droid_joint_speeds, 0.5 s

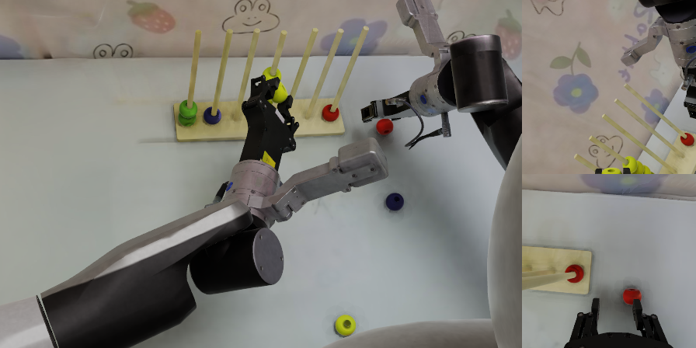R joints 37 24 -31 -83 97 68 -65, 536 -173 67, 40 8 -92, 12 -99 -3, 42. L joints -28 37 68 -116 -9 40 35, 471 28 199, 94 -31 -16, -33 -62 -71, 26. Camera 0 204 860, 47 -19 -86, -9 -98 16

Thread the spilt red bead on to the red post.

[0.31, 0.05, -0.30, 0.34, 0.51, 0.00, -0.21, 0.38, 0.08, -0.37, -0.08, 0.30, 0.16, -0.08, 0.30, 0.71]
